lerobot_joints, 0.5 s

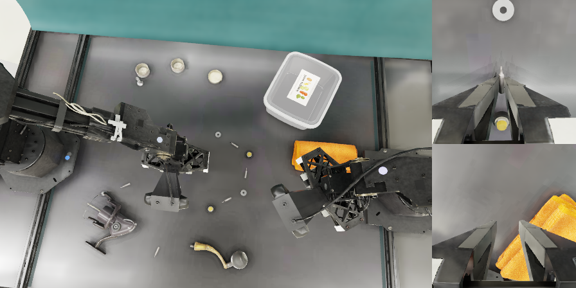R joints 9 -16 40 0 66 -23, -38 -220 119, 0 0 -100, 85 53 0, 19. L joints 1 16 23 0 51 90, 7 93 20, 0 1 -100, -2 100 1, 3. Camera -118 -21 722, 26 4 -96, 10 -99 -1
{"right_j1.pos": 9.3, "right_j2.pos": -16.1, "right_j3.pos": 40.4, "right_j4.pos": -0.2, "right_j5.pos": 66.0, "right_j6.pos": -22.6, "right_grip.pos": 31, "left_j1.pos": 0.9, "left_j2.pos": 16.3, "left_j3.pos": 23.1, "left_j4.pos": -0.1, "left_j5.pos": 51.0, "left_j6.pos": 89.7, "left_grip.pos": 5}

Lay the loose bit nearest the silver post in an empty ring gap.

{"right_j1.pos": 9.3, "right_j2.pos": -16.1, "right_j3.pos": 40.4, "right_j4.pos": -0.2, "right_j5.pos": 66.0, "right_j6.pos": -22.6, "right_grip.pos": 33, "left_j1.pos": 0.7, "left_j2.pos": 17.4, "left_j3.pos": 22.5, "left_j4.pos": -0.2, "left_j5.pos": 50.9, "left_j6.pos": 90.2, "left_grip.pos": 0}
